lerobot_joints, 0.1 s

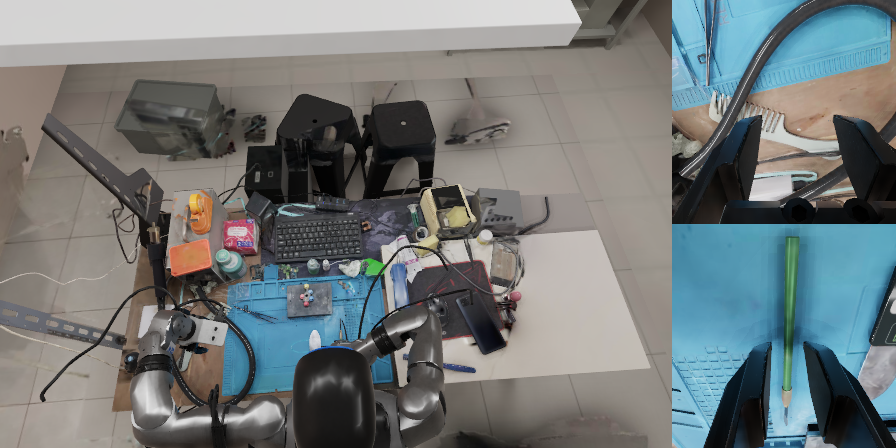R joints -74 -25 101 -25 -35 26 71, 148 -10 17, 8 -1 -100, 4 100 0, 21. L joints -82 106 -94 11 -19 -26 -68, 198 314 122, -5 -16 -99, -98 21 1, 47. Camera 34 -2 1045, 44 -2 -90, -7 -100 -2
{"right_j1.pos": -74.1, "right_j2.pos": -25.4, "right_j3.pos": 101.3, "right_j4.pos": -25.3, "right_j5.pos": -35.0, "right_j6.pos": 25.7, "right_j7.pos": 71.2, "right_grip.pos": 25, "left_j1.pos": -82.1, "left_j2.pos": 105.6, "left_j3.pos": -93.8, "left_j4.pos": 10.7, "left_j5.pos": -18.6, "left_j6.pos": -25.6, "left_j7.pos": -68.2, "left_grip.pos": 58}

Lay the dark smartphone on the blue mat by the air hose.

{"right_j1.pos": -74.1, "right_j2.pos": -25.4, "right_j3.pos": 101.3, "right_j4.pos": -25.3, "right_j5.pos": -35.0, "right_j6.pos": 25.7, "right_j7.pos": 71.2, "right_grip.pos": 26, "left_j1.pos": -82.1, "left_j2.pos": 105.6, "left_j3.pos": -93.8, "left_j4.pos": 10.7, "left_j5.pos": -18.6, "left_j6.pos": -25.6, "left_j7.pos": -68.2, "left_grip.pos": 58}
